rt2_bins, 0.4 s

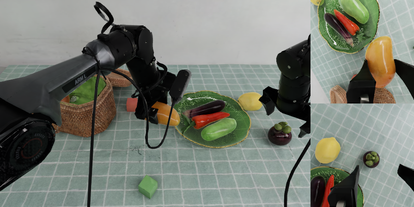R 399 -332 101, 12 -34 -93, -89 -46 5, 94. L 418 13 122, 13 -25 -96, -89 39 -22, 59. Camera 16 33 517, 74 -2 -68, -2 -100 1

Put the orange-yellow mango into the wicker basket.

0 128 128 128 128 128 128 11 133 138 144 125 120 138 128
